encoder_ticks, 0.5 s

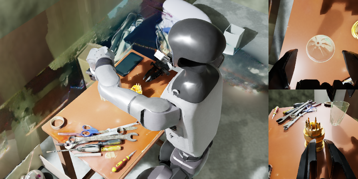R joints -32 -53 67 46 75 -47 72, 246 -142 69, 24 95 -22, 97 -25 -2, 12. L joints -94 15 -75 49 -33 57 -55, 355 -6 101, 8 -24 -97, -95 -31 0, 71. Camera -278 606 1049, 41 -52 -75, -79 -61 -1
1684,1442,2809,2568,2906,1518,2867,12,975,2219,1193,2603,1669,2696,1424,71

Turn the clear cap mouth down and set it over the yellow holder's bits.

1684,1442,2809,2568,2906,1518,2867,12,1007,2206,1194,2618,1671,2672,1448,72
